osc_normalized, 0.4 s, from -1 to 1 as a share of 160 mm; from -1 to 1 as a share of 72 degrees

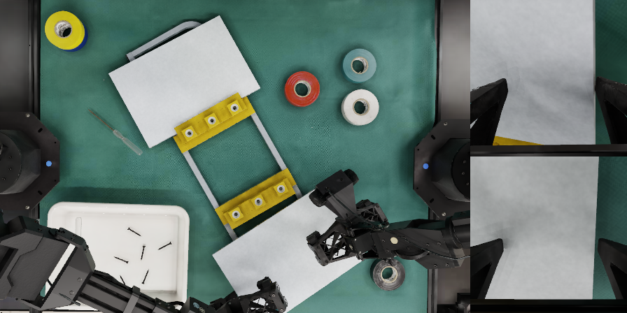R -131 -193 56, -11 17 -98, 51 -84 -20, 70. L -251 -29 78, 9 -20 -97, -48 85 -22, 70. Camera 33 20 884, -2 -2 -100, 2 -100 2

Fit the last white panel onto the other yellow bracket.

[0.004, -0.006, -0.028, -0.004, 0.004, -0.004, -0.99, -0.022, 0.012, -0.028, 0.002, 0.001, -0.002, -1.00]
